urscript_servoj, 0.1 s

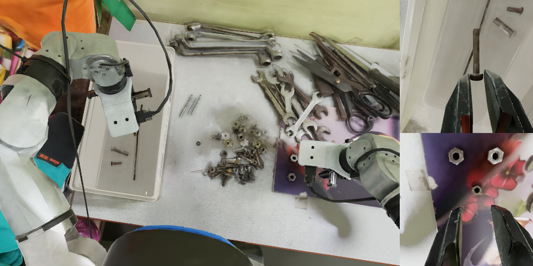R joints -53 -82 68 -6 18 20 58, 239 -245 57, 0 14 -99, 100 -5 -1, 25. L joints -110 55 -128 34 -25 -60 -67, 282 169 123, -18 -8 -98, -40 92 0, 11. Camera 98 -2 722, 26 4 -96, 14 -99 0
servoj([-0.9223, -1.4249, 1.1895, -0.0974, 0.3207, 0.3540, 1.0153]) # right
rq_move(178) # right
servoj([-1.9136, 0.9590, -2.2394, 0.5956, -0.4431, -1.0446, -1.1633]) # left
rq_move(222) # left

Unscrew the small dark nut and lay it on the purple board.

rq_move(175) # right
servoj([-1.8048, 0.9089, -2.2198, 0.6329, -0.2949, -1.0114, -1.0084]) # left
rq_move(255) # left
